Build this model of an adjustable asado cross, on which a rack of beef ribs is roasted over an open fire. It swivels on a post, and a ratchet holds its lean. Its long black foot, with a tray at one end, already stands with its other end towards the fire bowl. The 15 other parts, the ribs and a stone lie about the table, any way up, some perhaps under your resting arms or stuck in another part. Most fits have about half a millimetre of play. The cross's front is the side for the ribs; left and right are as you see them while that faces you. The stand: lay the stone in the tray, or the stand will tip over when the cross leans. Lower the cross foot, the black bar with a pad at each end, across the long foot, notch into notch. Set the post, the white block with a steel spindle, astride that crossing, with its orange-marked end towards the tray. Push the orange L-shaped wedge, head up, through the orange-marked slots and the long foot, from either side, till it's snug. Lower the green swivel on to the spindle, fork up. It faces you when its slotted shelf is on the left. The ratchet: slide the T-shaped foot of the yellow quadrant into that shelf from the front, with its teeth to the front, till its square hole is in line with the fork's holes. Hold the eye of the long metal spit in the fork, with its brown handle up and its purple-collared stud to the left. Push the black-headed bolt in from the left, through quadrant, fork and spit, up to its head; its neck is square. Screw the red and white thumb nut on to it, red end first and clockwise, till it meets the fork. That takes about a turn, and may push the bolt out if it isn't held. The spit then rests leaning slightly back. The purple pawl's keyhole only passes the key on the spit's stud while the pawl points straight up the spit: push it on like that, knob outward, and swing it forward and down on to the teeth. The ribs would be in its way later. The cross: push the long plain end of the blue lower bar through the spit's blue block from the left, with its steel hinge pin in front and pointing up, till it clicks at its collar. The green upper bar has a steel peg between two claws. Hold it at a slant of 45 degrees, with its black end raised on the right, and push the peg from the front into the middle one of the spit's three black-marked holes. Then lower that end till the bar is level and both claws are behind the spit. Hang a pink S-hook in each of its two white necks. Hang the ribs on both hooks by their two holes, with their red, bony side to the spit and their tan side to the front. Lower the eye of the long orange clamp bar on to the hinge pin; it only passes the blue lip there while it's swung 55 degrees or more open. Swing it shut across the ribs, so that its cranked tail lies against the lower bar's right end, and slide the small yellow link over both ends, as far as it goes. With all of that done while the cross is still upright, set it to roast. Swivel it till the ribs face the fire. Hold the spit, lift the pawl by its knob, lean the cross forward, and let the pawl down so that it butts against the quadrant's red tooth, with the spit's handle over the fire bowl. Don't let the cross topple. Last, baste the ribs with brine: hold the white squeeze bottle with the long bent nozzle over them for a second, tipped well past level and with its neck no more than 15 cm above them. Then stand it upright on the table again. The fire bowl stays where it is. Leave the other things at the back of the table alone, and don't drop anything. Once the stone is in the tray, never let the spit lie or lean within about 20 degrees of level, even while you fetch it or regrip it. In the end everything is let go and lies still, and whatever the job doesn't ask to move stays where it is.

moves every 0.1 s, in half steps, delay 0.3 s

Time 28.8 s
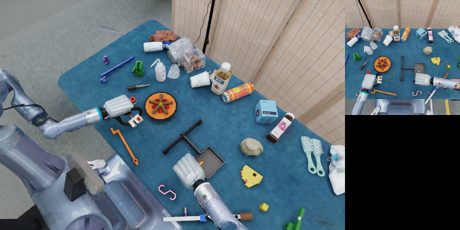C563 R514694284501600500434500575013e531591223 L459696343547586479577472557053e364631343

L546496481530526501490
L545496480530526501490
L544496481530526501490
L544498481530526501490
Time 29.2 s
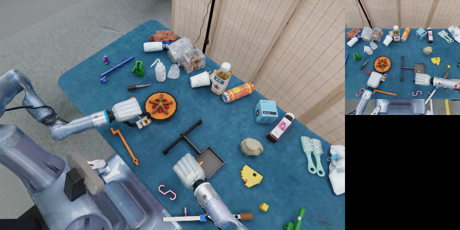C563 R514694284501600500434500575013e531591223 L467696340542590491586464535053e371633345

L545496482531526502490
L545496480531526502490
L545496480530528501490
L544498481530528501490
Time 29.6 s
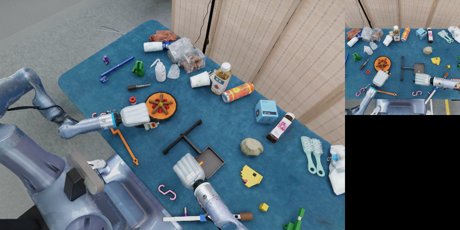C563 R514694284501600500434500575013e531591223 L475696337539592503591460511053e379633347

L542498483531526502490
L544496481531526502490
L545496480531526502490
L544496481531526502490
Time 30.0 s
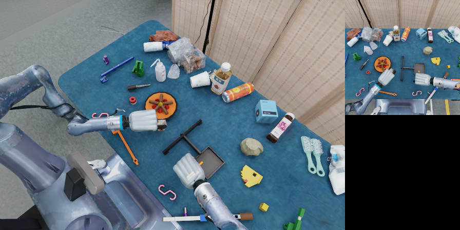C563 R514694284501600500434500575013e531591223 L484696335539590516592463485053e387632349

L544498481530526501490
L542496483530528501490
L542496483531526502490
L544496484533526501490
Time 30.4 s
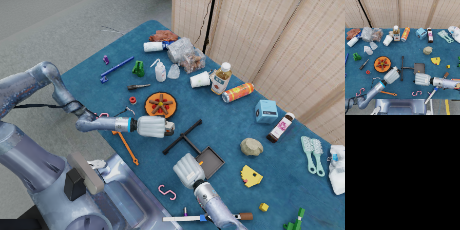C563 R514694284501600500434500575013e531591223 L492696332541586529588471462053e396629351

L544498484531526502490
L539498483528524502490
L534496485524522501490
L527496490521518501490
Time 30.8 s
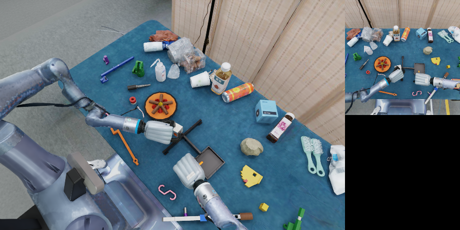C563 R514694284501600500434500575013e531591223 L501696329546580539579483441053e405625351

L517496494513510501490
L511504494506506500490
L508508497506504500490
L510510493507506498490
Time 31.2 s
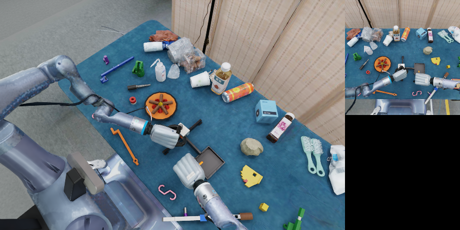C563 R514694284501600500434500575014e531591223 L506696327550574545571495430053e412622351

L508510491506506500490
L508510491506506500490
L510508493506506500490
L506504494
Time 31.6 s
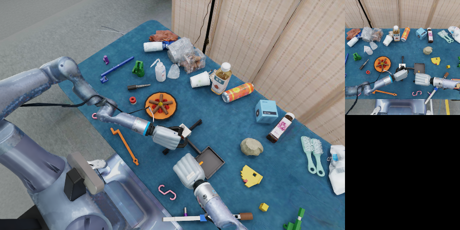C563 R514694284501600500434500575014e531591223 L508698327551572547569498427053e414622350

L503500494
L501500496
L501498496
L501498496
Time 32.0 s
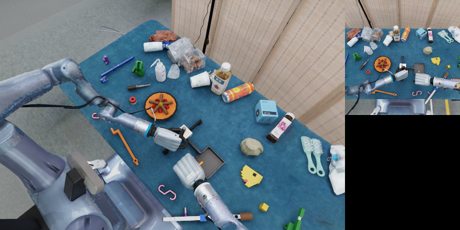C563 R514694284501600500434500575014e531591223 L509699326552571547567501426053e415623349

L501498496
hold
hold
hold
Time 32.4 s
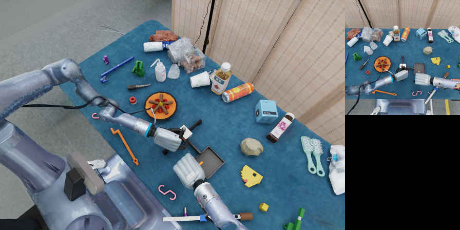C563 R514694284501600500434500575014e531591223 L509700326552571547567501425053e416623349

hold
L499502499499500499490
L499506496497500497490
L497508497
L499504499
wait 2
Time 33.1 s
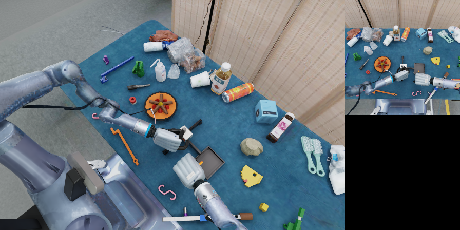C563 R514694284501600500434500575014e531591223 L509700325553571546566499425053e416624348

L500506503
L499512504
L497512503
L497508500
L499508499
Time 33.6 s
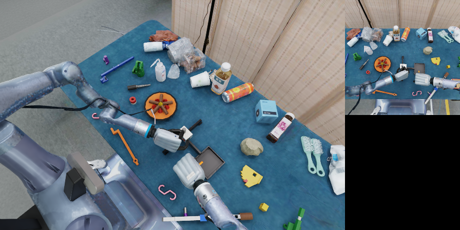C563 R514694284501600500434500575014e531591223 L509701325553571546566499425053e416625348

L500510500
L500510500
L499506501
hold
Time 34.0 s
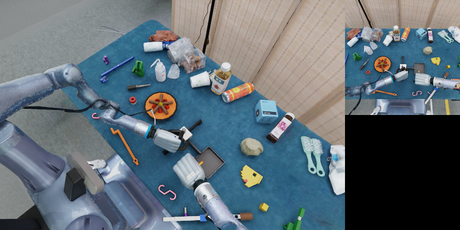C563 R514694284501600500434500575014e531591223 L509702325554571546566499425053e416626347

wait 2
L499508501
L499514501
L500516500
L500516500
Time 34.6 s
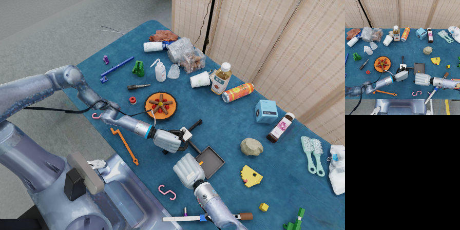C563 R514694284501600500434500575014e531591223 L509703325554571546566499425053e416627346

L500510500
L500510500
L500512500
L499512499
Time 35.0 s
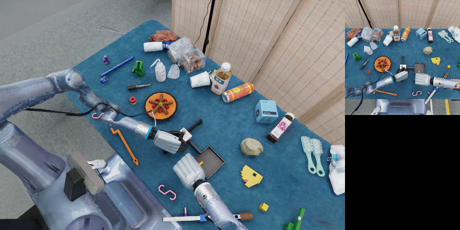C563 R514694284501600500434500575014e531591223 L509706326553571546566499425053e416629344

L499506499
L496506499
L496506499
L497506500
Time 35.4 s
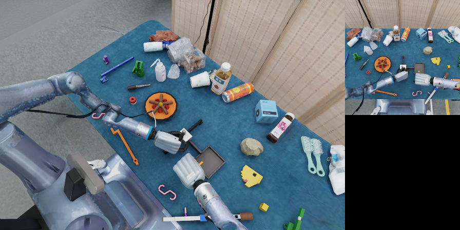C563 R514694284501600500434500575014e531591223 L510707326554570546566498425053e417631343

L497506500
L497506500
L497506500
L497506500
L497506500
L497506500
L497506500
L497506500
L497506500
L499506501
L500508503
L500508503
L499508501
L497508500
L497508500
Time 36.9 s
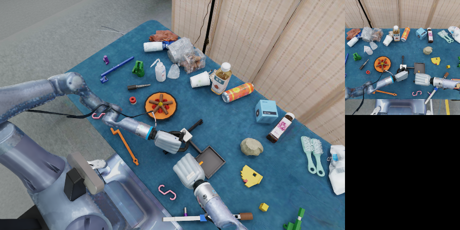C563 R514694284501600500434500575014e531591223 L510707326554570546566498425053e417631343

L497508500
L497508500
L497508500
L497508500
L497508500
L497508500
L497508500
L497508500
L497508500
L497508500500500503514
L497508500500500503513
L497508500500500503512
hold
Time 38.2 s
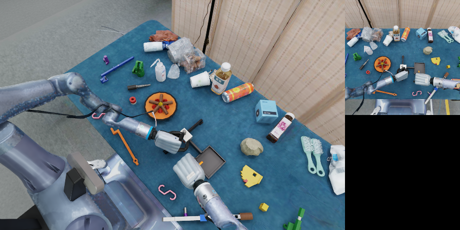C563 R514694284501600500434500575014e531591223 L510707326554570546566498425053e417631343

L503494503
L503494503
L497492503499500499522
L492492503500500500522
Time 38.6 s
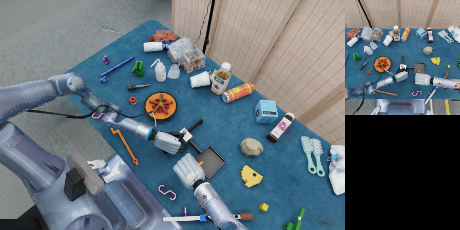C563 R514694284501600500434500575014e531591223 L509709326553571546566499425056e417631343

L472474495496498499513
L455458489491494497505
R479506521 L451464511483488495500
R461512543 L452478532476484493500
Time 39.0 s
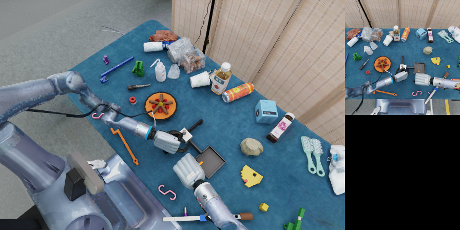C563 R514694284501600500434500575014e531591223 L508707325554571546566498425073e415630344

R455510543 L461488532482486493500
R458514543500498503491 L462488527480486492500
R454516547 L457488530476484490500
R458512543 L462490530482488493500
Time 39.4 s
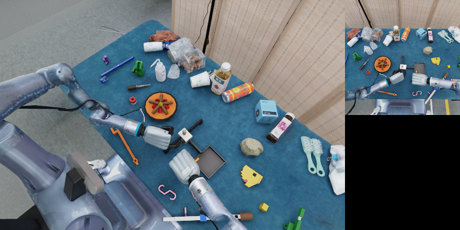C563 R509695289501600500434500575014e531592225 L499701328553574541572487432073e407628349

R457512542 L461490529482488493492
R454516547500500503491 L458486532477484492492
R455512543 L462490530482486493500
R478522534 L461486532479486493500
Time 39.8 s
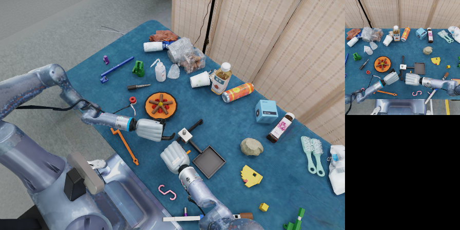C563 R501698297500600500433500574014e530596230 L491699333553577534577473442073e399630350

R493532533499498501491 L451484539473482490500
R497522520 L448484547470478490500
R496506507 L450484546470478490500
L453484549472478492500
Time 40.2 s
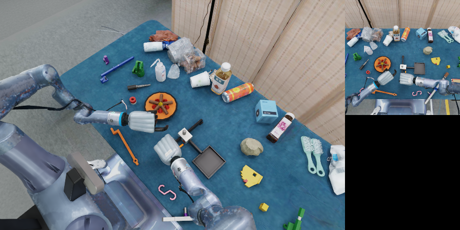C563 R495702305498600500433499574014e528601235 L483696340554580527581460456072e392631350

L455484551470478493500
L460484553469476492495
L460484553469476492495
L462486550470476493500
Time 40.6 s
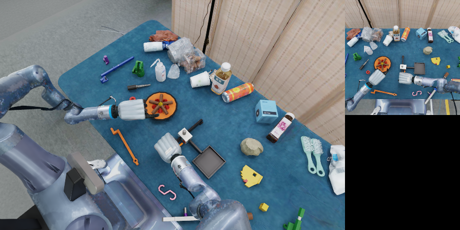C563 R495703307498600500432499574014e527603238 L474693349555581517583448479072e383631349

L465484553470476493500
L467486554469478495500
L468486556470478496500
L474490547475480497488
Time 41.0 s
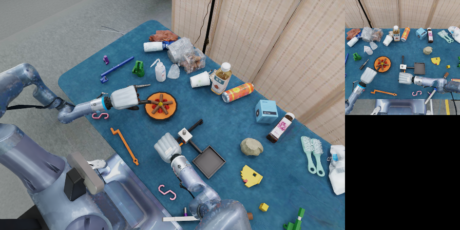C563 R495703307498600500432498574014e527603238 L466690359558581508581442506068e377629349

L479492538477484497488
L476492544475482497495
L474492555472478498500
L472492560470476496500
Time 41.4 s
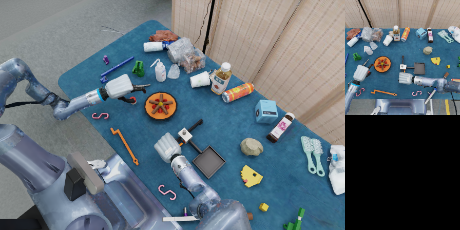C563 R495703307498600500432498574014e527603238 L461688368560580499577443529059e372625351

L474494558469476498500
L474496561470476499500
L475498565470476499500
L478500568470474499500
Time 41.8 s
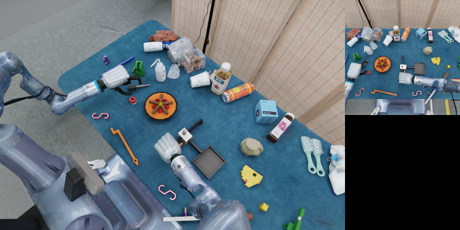C563 R495703307498600500432498574014e527603238 L456686379563577491569450551056e370620352

L481500568472474500500
L484504568472476500500
L484508571473476502500
L489506548483484503500
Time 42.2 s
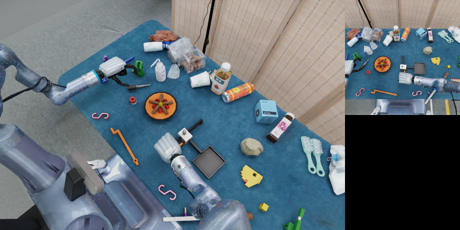C563 R495703307498600500432498574014e527603238 L451686392565574486558463573056e368613354

L494506547483486503500
L494512558477482503500
L494506555483484503500
L495506545484486502500
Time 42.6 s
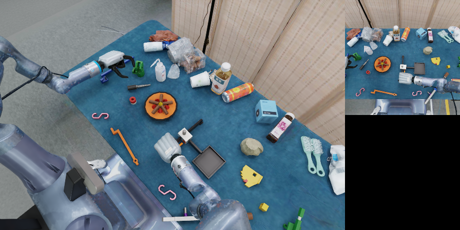C563 R495703307498600500432498574014e527603238 L448688403567573484546476585056e370608356

L495510545484486502500
L495506545486486503500
L498506534487488502500
L505508524492492500500
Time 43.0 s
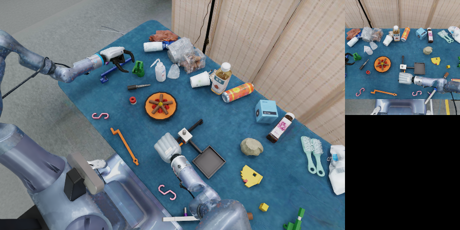C563 R495703307498600500432498574014e527603238 L447690414567572482536489592056e373605358

L509512514494496500500
L513514504494498500500
L511512506494496500500
L510512507
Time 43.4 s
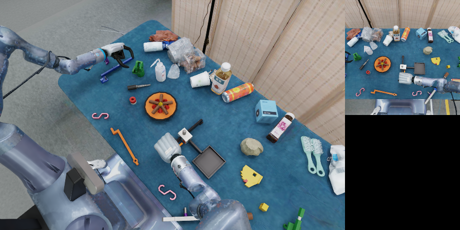C563 R495703307498600500432498574014e527603238 L446692421568571482529496595056e377604359

L507512507496498501500
L507512504496496501500
L506508503
L503506500
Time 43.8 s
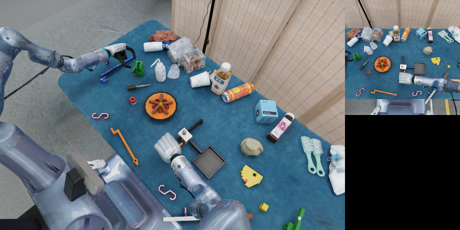C563 R495703307498600500432498574014e527603238 L448694422568571482527499596056e380605359

hold
hold
hold
hold
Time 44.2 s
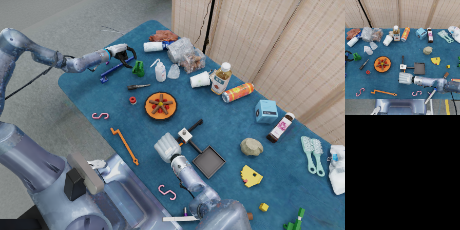C563 R495703307498600500432498574014e527603238 L449695423568571482525500597056e382606359

R506500506
R510500510503500500491
R511500511
R507500507
R509500506
R507500507
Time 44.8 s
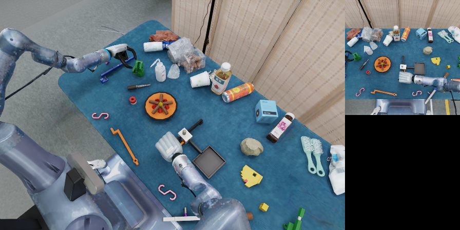C563 R496703308498600501432498574014e527603238 L449695423568571482526500597056e382606359

R509500508
R507500507
R507500507
R507502507
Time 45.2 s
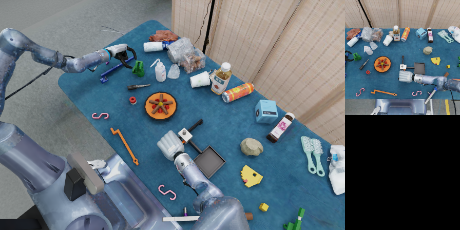C563 R498703310498600501432498574014e526604239 L449695423568571482526500597056e382606359

R509502508
R507500507
R507500507
R507500507
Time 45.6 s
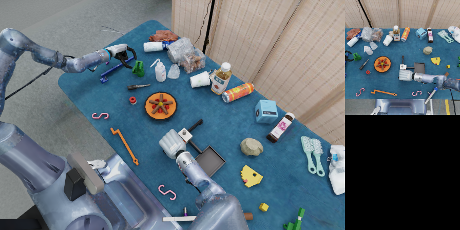C563 R499704311498600501432498574014e526604241 L449695423568571482526500597056e382606359

R504500504
hold
hold
hold
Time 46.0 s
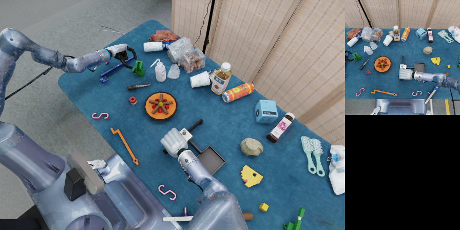C563 R501704313498600501432498574014e525604242 L449695423568571482526500597056e382606359

R507502507
R513502513
R519502515
R516502513
R513502510
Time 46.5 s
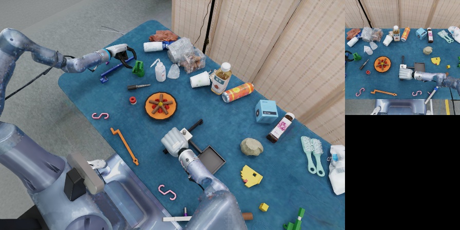C563 R502704313498600501432497574014e525605242 L449695423568571482526500597056e382606359

R510502510
R511502508
R509502506
R507500504
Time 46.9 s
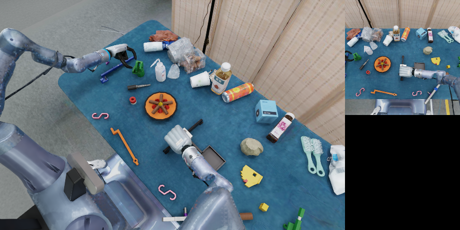C563 R505704316498600501432497574014e524606244 L449695423568571482526500597055e382606359

R509500506
R509500506
R506502503
hold
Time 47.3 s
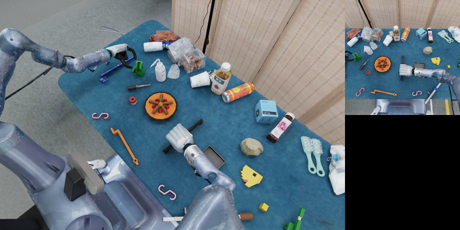C563 R506704317497600501432497573014e523607245 L449695423568571482526500597055e382606359

hold
hold
L508506497
L514512494
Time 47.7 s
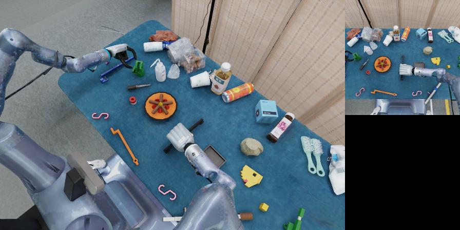C563 R507704318498600501432497573014e523607245 L449695423568571482526500597055e382606359

L515512493
L513508496
L511506497
L513508496
L511508497
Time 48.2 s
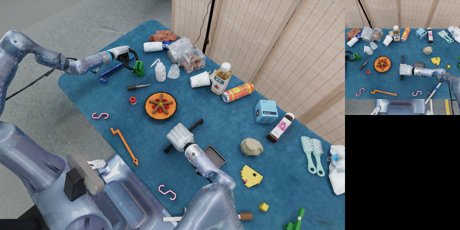C563 R507704318498600501432497573014e523607245 L451698422568571481526501597055e383608359

L508506500500502500483
L506504503500502500483
L504502501500500500460
L503500500500500500464
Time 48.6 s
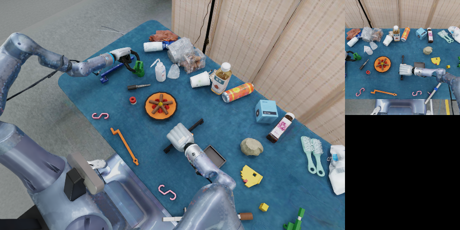C563 R507704318498600501432497573014e523607245 L453700421568571481526501597051e385610359

L503498500501500499469
L503498500501500499469
L501500501500500500469
hold
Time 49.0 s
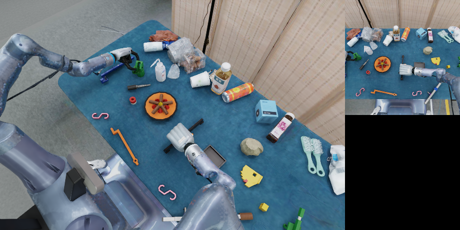C563 R507704318498600501432497573014e523607245 L453700422568571481526501596036e385610359

hold
hold
hold
R500500500500500500514 L501470496
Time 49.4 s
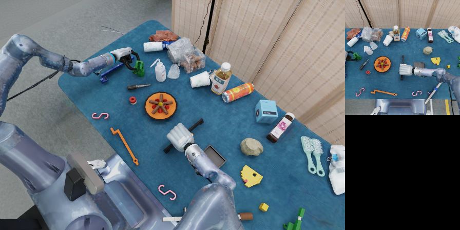C563 R507704318498600501432497573014e523607245 L453700422568571481526500596036e385610359

R500500500500500500513 L503440491
R500500500500500500509 L503446503
R499492499500500500522 L507462482501500499490
R499486496500500500522 L514472449499504499490
R500482497501500501513 L520464439
